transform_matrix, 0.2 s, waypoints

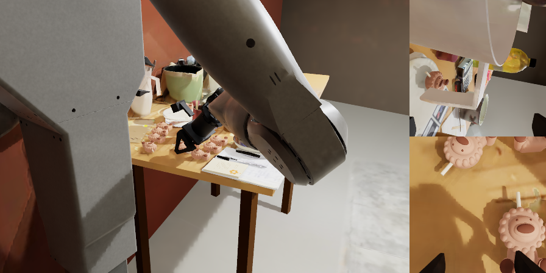R 313 -38 35, -10 64 -76, 99 14 -2, 52. L 451 243 170, 94 -1 -35, 35 2 94, 89. Camera -379 -664 475, 72 57 -40, 62 -78 1
right matrix: -0.099 0.990 -0.104 0.313 0.756 0.143 0.639 -0.038 0.647 -0.016 -0.762 0.035; gripper: 0.052
left matrix: 0.000 0.348 0.937 0.451 1.000 0.017 -0.006 0.243 -0.018 0.937 -0.348 0.170; gripper: 0.089

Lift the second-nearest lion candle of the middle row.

right matrix: -0.103 0.991 -0.090 0.316 0.759 0.137 0.636 -0.037 0.643 -0.003 -0.766 0.026; gripper: 0.053
left matrix: 0.000 0.348 0.937 0.453 1.000 0.017 -0.006 0.242 -0.018 0.937 -0.348 0.172
